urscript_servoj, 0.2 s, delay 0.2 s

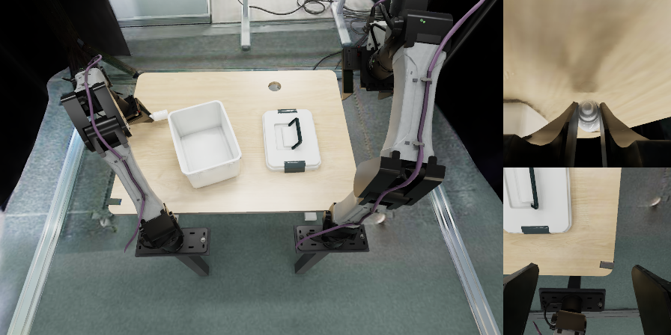R joints -11 86 110 -86 -6 -10, 281 -275 307, 47 1 -88, 0 -100 -1, 87. L joints 27 131 105 -64 17 -82, 425 356 42, 14 -26 -95, 94 33 5, 20. Camera -199 8 838, 47 -1 -88, -2 -100 0
servoj([-0.1966, 1.5057, 1.9145, -1.5024, -0.1011, -0.1723]) # right
rq_move(0) # right
servoj([0.4795, 2.2883, 1.8300, -1.1102, 0.2995, -1.4236]) # left
rq_move(198) # left

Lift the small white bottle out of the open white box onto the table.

servoj([0.4799, 2.3107, 1.8303, -1.1109, 0.2987, -1.4259]) # left
rq_move(232) # left
